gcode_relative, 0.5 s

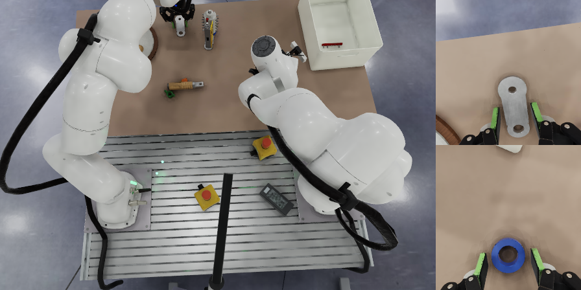R 348 -234 19, 16 -30 -94, -87 -49 0, 65. L 647 139 17, -1 0 -100, 5 -100 0, 49. Camera -219 21 1083, 29 -1 -96, -6 -100 -1

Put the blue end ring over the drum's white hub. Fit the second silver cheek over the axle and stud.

T1 G91 G1 X0.8 Y-1.0 Z-3.4 A-0.3 B-0.2 C-0.1 S24.6
T2 G91 G1 X-0.1 Y-0.3 Z-4.4 A-0.1 B0.1 C0.0 S9.8
